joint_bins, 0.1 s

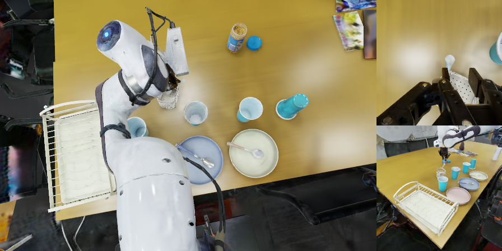R joints -7 40 7 -73 -30 119 -76, 769 -117 211, 12 -38 -92, -99 4 -15, 31. Camera 433 -97 864, 22 -3 -98, -22 -98 -2

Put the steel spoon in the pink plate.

128 129 128 128 128 129 128 93
